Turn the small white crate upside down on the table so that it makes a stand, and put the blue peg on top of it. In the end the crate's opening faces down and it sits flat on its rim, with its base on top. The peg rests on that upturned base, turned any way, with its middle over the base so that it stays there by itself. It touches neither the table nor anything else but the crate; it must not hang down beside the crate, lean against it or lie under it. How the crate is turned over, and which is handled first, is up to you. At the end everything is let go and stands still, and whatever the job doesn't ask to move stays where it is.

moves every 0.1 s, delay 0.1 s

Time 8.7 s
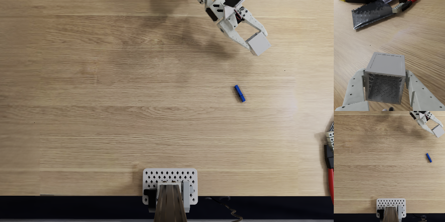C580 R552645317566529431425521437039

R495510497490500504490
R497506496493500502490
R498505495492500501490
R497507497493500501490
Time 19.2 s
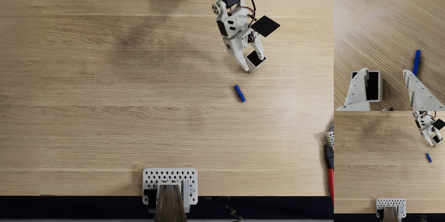C580 R549645303539573443417501444036

R492505485513507507500
R493504487510506505500
R494503488508505504500
R495503491507505503500
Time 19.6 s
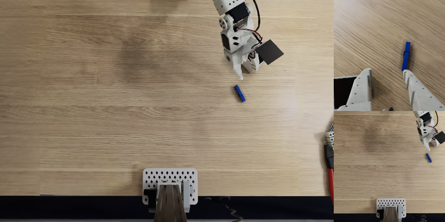C580 R547648299528585455414501449033

R495502492505504502500
R494502492505504502500
R495502492505504502500
R495502492505504502500
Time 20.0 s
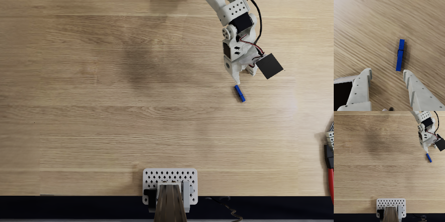C580 R546650297522590462412502452033

R496501494503503501500
R497498495
R497498497
R497499498
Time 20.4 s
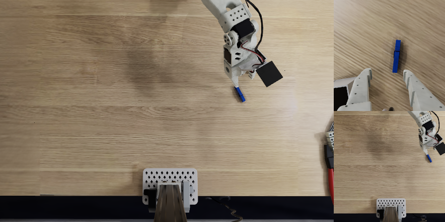C580 R545651296520591465411502454033

R497498497
R498498497
R499499498
hold
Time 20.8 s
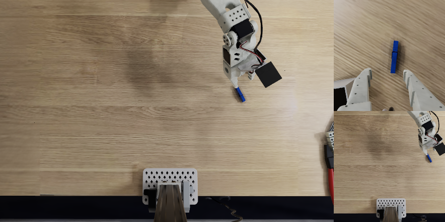C580 R545651295520591464411502455033

hold
R502508497500501499500
R503515494
R503513495
R503508495498501499500
